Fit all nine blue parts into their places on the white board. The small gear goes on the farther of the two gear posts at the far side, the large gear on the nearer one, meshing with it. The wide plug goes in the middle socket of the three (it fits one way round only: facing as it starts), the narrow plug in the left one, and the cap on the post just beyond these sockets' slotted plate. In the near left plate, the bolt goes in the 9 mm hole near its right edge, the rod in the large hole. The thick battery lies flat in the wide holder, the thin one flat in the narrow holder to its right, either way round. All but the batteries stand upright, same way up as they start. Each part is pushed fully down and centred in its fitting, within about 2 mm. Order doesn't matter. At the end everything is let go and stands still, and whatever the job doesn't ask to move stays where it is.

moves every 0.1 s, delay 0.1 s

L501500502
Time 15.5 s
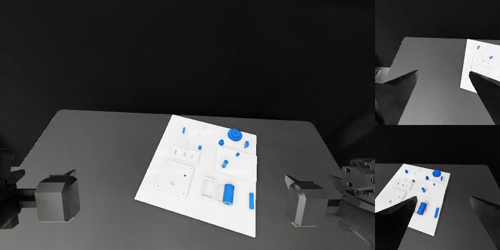C551 R564579285498564576600501502087 L436580284497565576600501504087

L503499510
L506497520501501500500
L510496530502502500500
L514498539502503500500
L518501546502503500500
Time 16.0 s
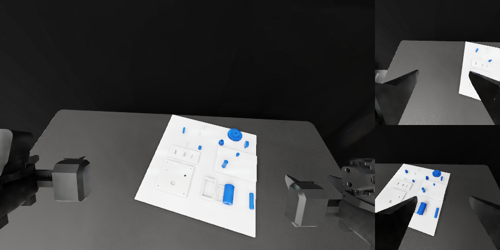C551 R564579285498564576600501502086 L439580294498565576600501501086

L523504553503504500500
L528508558503504500500
L535514561503504500500
L539520561503504500500
L544526560503504500500
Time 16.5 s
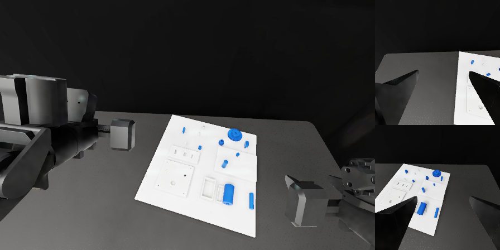C551 R564579285498564576600501502086 L453585322504562579600502494086

L547532557503505499500
L550537552503505499500
L551542547503504499500
L551545541503504499500
L550545533503504499500
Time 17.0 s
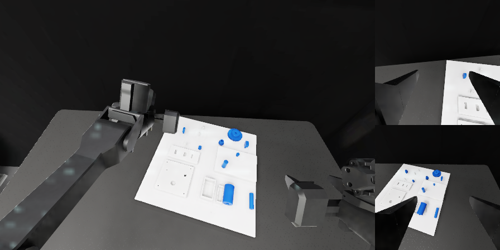C551 R564579285498564576600501502086 L477605348511558580599501486086

L547544526503504499500
L541541520503503499500
L536537514503503499500
L528532510
L521522506
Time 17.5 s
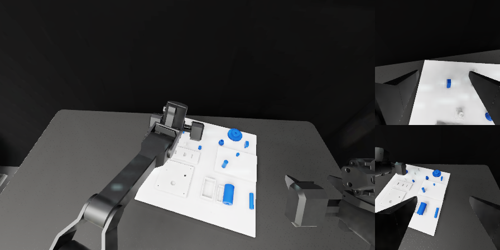C551 R564579285498564576600501502086 L498627359516555582598501480086

L511511504501501499500
L504503502
hold
hold
hold
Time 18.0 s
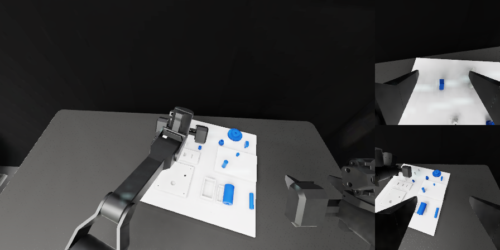C551 R564579285498564576600501502086 L502632360518554582598500479086

hold
L500501500500500500460
L500503500500500500460
L500504500500500500460
L500505500500500500474
L500504501500500500495
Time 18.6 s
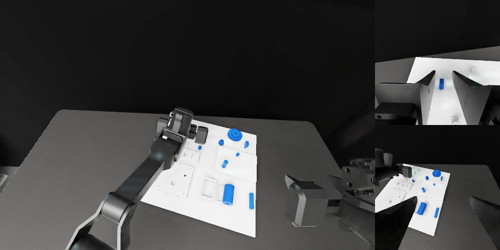C551 R564579285498564576600501502086 L502633360518554582598500479027

L499505501
L499505501
L500504500
L499503500501501500500
L500505500
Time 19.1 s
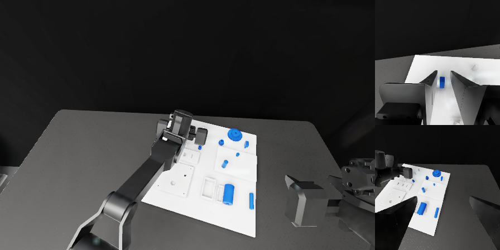C551 R564579285498564576600501502086 L502636360518554582598500479022

L500504501
L500504501
L500504501
L499503501
L499504501500501500500
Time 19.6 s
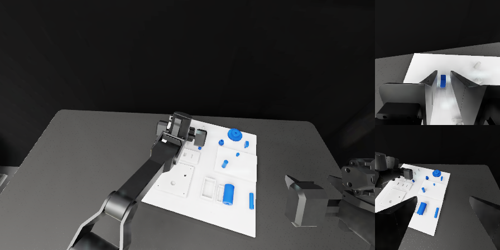C551 R564579285498564576600501502086 L501638361518554582598500478022

L500505500
L500505500
L500504500
hold
hold
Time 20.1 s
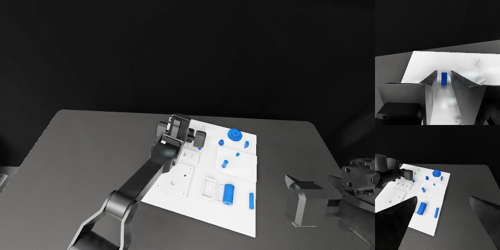C551 R564579285498564576600501502086 L501640361519554582597500477022

hold
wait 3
L499500500500500500478
L499500500500500500478
L500500500500501500492
L500499500500500500493
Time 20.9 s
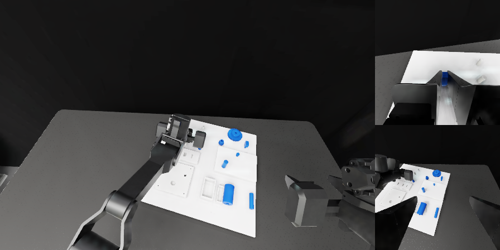C551 R564579285498564576600501502086 L501640361519554582597500477007

L500496500500500500493
L502491499500500500493
L499489496
L498488493
L498493496
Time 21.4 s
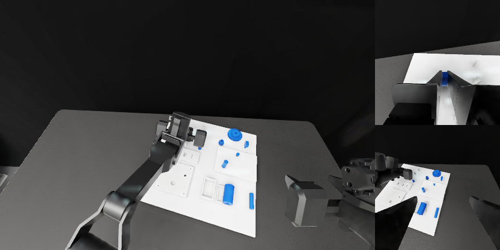C551 R564579285498564576600501502086 L501637360519554582597501477007

L499499499
hold
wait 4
L499500498
L499500494
L497500489
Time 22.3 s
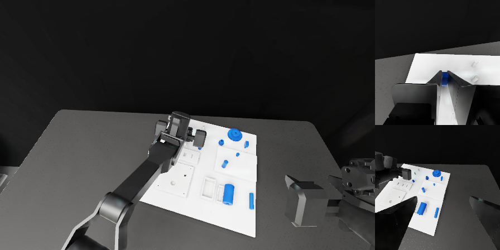C551 R564579285498564576600501502086 L501636358519554582597501477007

L496499484
L494500479500501500493
L492500475
L492501472
L491502471500501500493
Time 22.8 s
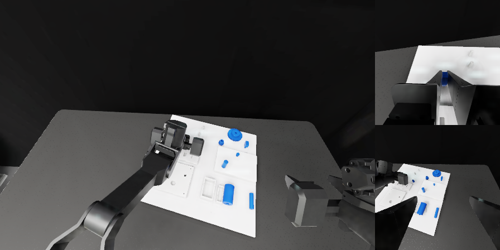C551 R564579285498564576600501502086 L498636349520554582597500476007

L491502471
L492502473
L493502479500501500493
L496501487
L498500494
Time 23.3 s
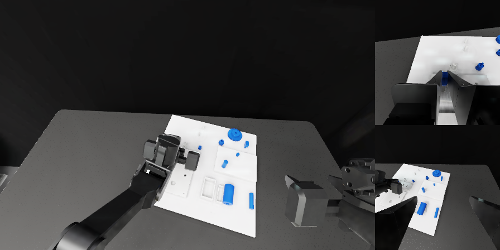C551 R564579285498564576600501502086 L494636336521554581597500475007

hold
hold
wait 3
L500501500
L500503499
L499505499
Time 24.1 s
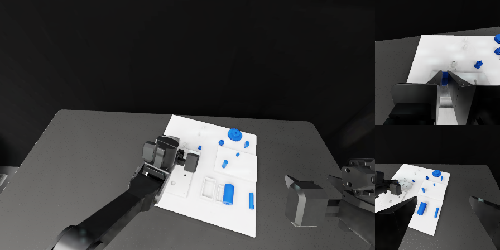C551 R564579285498564576600501502086 L494636335521554581597500475007

L499504499
L500504500
L501503500
L500503500
L500503500
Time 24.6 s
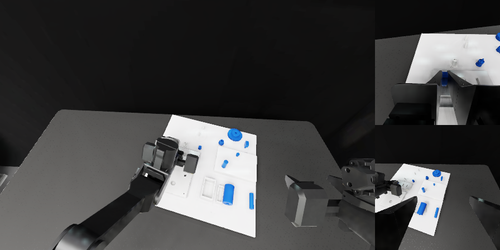C551 R564579285498564576600501502086 L493638335521554581597500475007

L500506500
L500506500
L500506500
L500506500
L499505499
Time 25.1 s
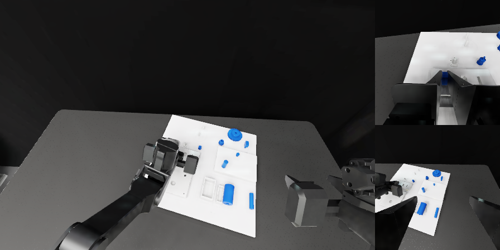C551 R564579285498564576600501502086 L494640335521554582597500475007

L499505499
L500503500
L499503500
L499503499
L499502500
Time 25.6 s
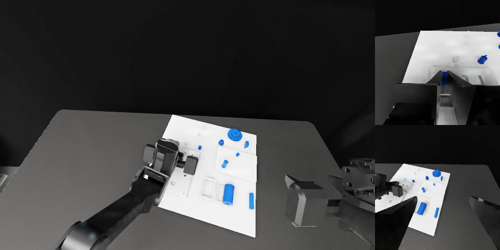C551 R564579285498564576600501502086 L494640335522554582597500475007

L500502499
hold
L499502500
hold
L501501500500500500525
L500501500500500500525
L499488500500500500522
L501476499
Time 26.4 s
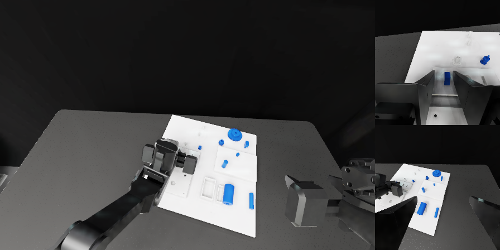C551 R564579285498564576600501502086 L493640335521554582597500475032

L488468489500498500500
L474467479499496500500
L467469473498495500500
L467469472498495500500
L468469473498495501500
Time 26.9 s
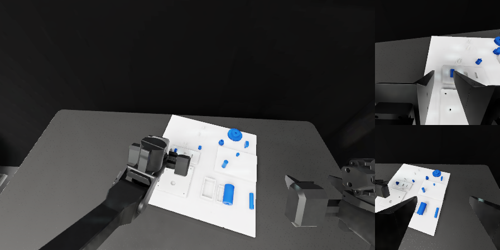C551 R564579285498564576600501502086 L484626326517556581598500479032

L468469473498496501500
L468470472498496500500
L467470472498495500500
L468469473498495500500
L468468473498495501500
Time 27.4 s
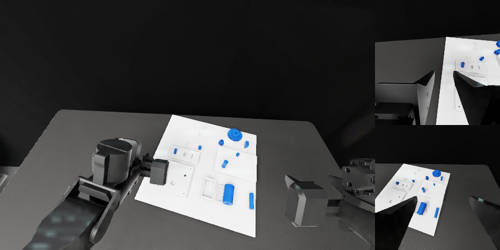C551 R564579285498564576600501502086 L468611312510560580599500487032

L467468473498495500500
L468469472498496500500
L468469472498496500500
L468469472499496501500
L468468472499496501500
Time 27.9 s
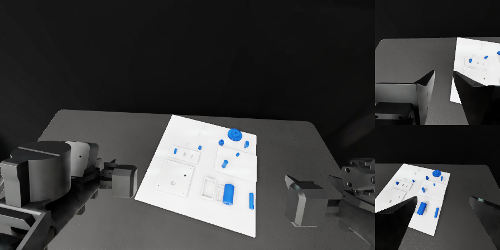C551 R564579285498564576600501502086 L452596298503563577600500496032

L468469472498495501500
L468469472498495500500
L468469472498495500500
L481480484
L494492495
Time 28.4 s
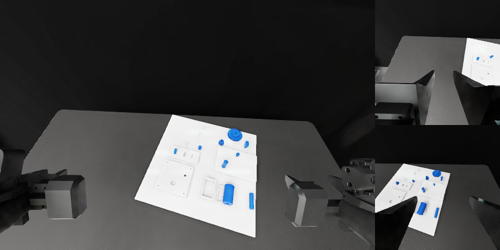C551 R564579285498564576600501502086 L436581285497566575600501504032

hold
hold
R498504502498500501500
R494513508494501503500
R487527514488503505500
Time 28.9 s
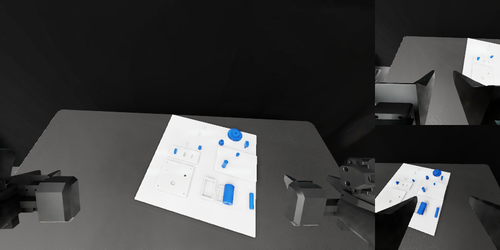C551 R563580286498566575600502502086 L436580284496566575600501504032

R481539518482505507500
R476550519478507507500
R473557518476508505500
R471562514475509503500
R471562509476509501500
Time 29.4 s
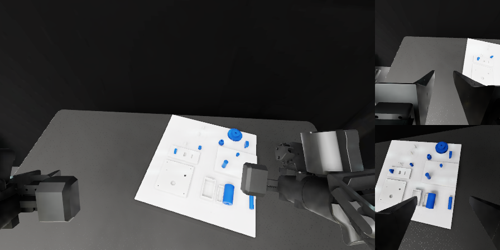C551 R552604294497588548599509489086 L436580284496566575600501504032

R473559504478509499500
R477551500482508498500
R483540497486506497500
R489523497492504498500
R496509499497502499500
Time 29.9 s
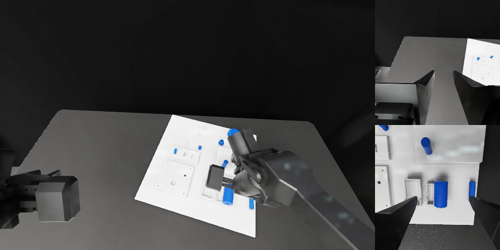C551 R540629294505598518596500474086 L436580284496566575600501504032

hold
hold
hold
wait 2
R500502501500500500460
R500503500500500500460
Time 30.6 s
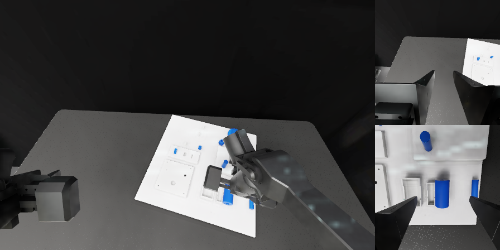C551 R540630293505598516596499473079 L436580284496566575600501504032

R500505500500500500473
R500505500500500500495
R500505500500500500509
R500505500
R500505499
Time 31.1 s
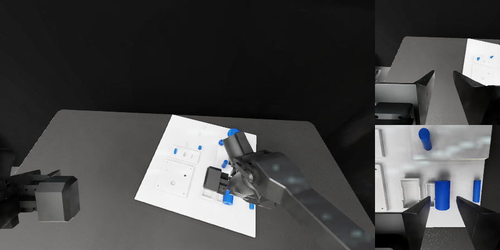C551 R540632294505598517596499473043 L436580284496566575600501504032

R500505499
R500505500
R500505500
R500505500
R500505500
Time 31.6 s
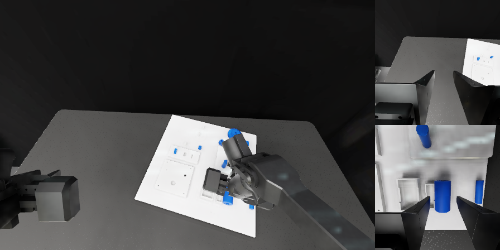C551 R540634293505598517596499473043 L436580284496566575600501504032

R500505500
R500504500
R500504500
R500505500
R500505500
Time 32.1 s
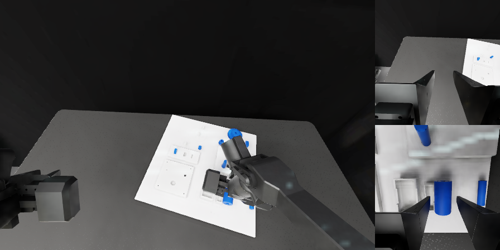C551 R540637293505598517596499473043 L436580284496566575600501504032

R500505500
R499505500
R499505500
R500505499
R500505500
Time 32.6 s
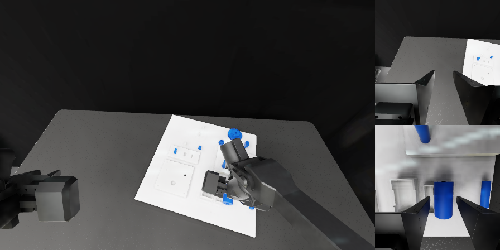C551 R540639293505598517596499473043 L436580284496566575600501504032

R500505500
R500502500
hold
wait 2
R500500500500499500495
R500500500500499500495
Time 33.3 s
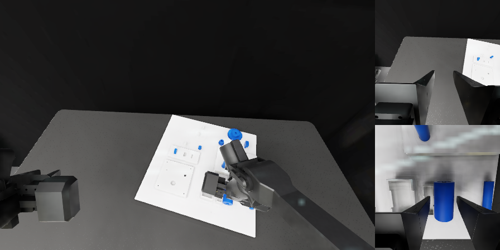C551 R540640293505598517596499473042 L436580284496566575600501504032

R500500500500500500492
R499500499499500500492
R500500500500500500495
R500499500500500500492
R500496500500500500495
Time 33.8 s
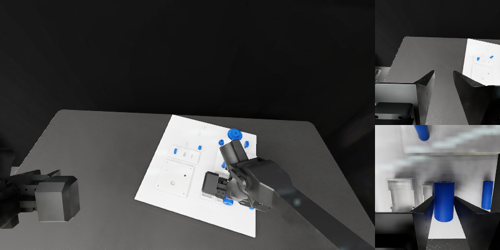C551 R540640293506599516596499473031 L436580284496566575600501504032

R500492501501501500495
R492482502500500500506
R484473504
R488481504
R497494500
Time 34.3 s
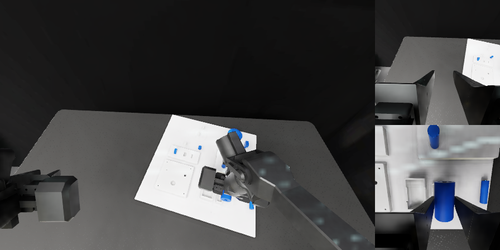C551 R536633294505598517596499473030 L436580284496566575600501504032

hold
hold
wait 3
R487500505
R463501512
R456502512
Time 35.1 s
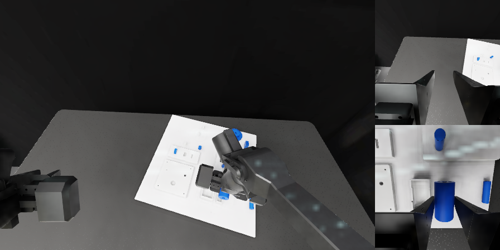C551 R532632296506598516596499473030 L436580284496566575600501504032

R475502505
R495501502
hold
hold
hold
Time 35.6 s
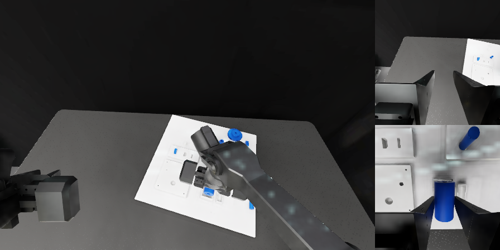C551 R524633298506598516596499472030 L436580284496566575600501504032

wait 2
R500502500
R500504500
R500505499
R500505499
R500504500
R500503500
R500503499
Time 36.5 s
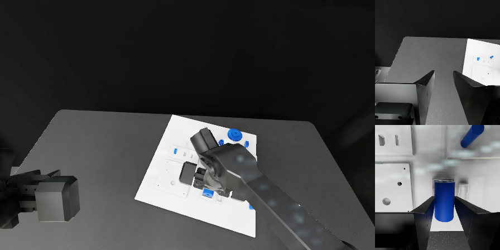C551 R524635298506598516596499473030 L436580284496566575600501504032

R500504500
R500504500
R500505500
R500505500
R500505500
